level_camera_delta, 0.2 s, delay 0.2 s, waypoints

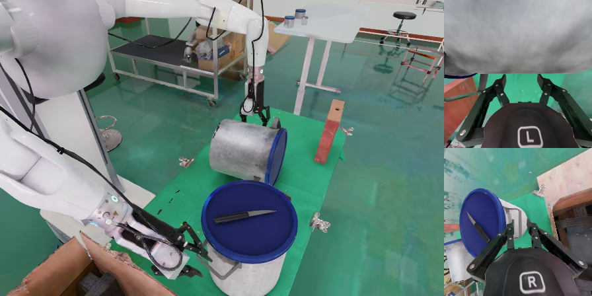R -46 598 301, 62 78 1, -58 47 -66, 33. L 142 682 969, 5 100 -2, -91 5 41, 80. Camera 841, 0 64 77, 100 0 0

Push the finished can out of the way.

R500500500500500500499 L492499484496500502499
